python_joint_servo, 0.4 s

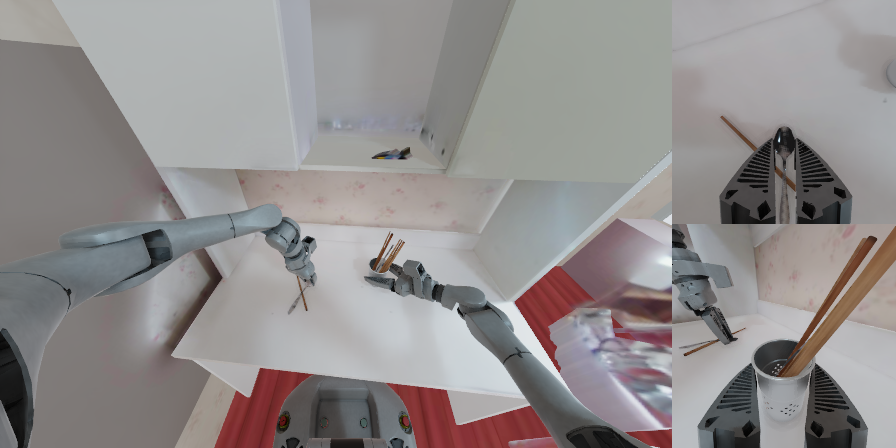R joints -60 -26 -3 -86 10 -1 45, 546 -132 56, 63 68 -37, 73 -68 0, 100. L joints -12 45 84 -90 -108 56 39, 522 142 20, 20 -10 -97, -45 -90 0, 36. Base. Camera 54 23 699, 78 1 -62, 0 -100 -1
right.servo_j([-1.041, -0.445, -0.047, -1.499, 0.169, -0.011, 0.777])
right.gripper.move(0.100)
left.servo_j([-0.209, 0.778, 1.467, -1.579, -1.891, 0.983, 0.674])
left.gripper.move(0.036)
base.move(0.000, 0.000, 0.000)

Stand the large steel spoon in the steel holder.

right.gripper.move(0.095)
left.servo_j([-0.229, 0.791, 1.455, -1.609, -1.962, 1.000, 0.731])
left.gripper.move(0.028)
